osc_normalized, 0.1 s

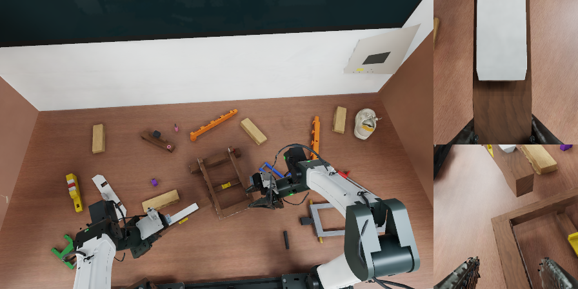R 259 -77 125, -9 87 -49, 99 3 -14, 43. L 180 233 85, 19 -45 -87, -89 -45 4, 29. Camera 57 43 865, 48 -3 -88, -7 -100 -1

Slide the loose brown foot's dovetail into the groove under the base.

[0.016, 0.040, -0.068, 0.004, -0.041, 0.018, 0.06, 0.004, -0.001, -0.078, -0.004, -0.008, -0.009, 1.00]
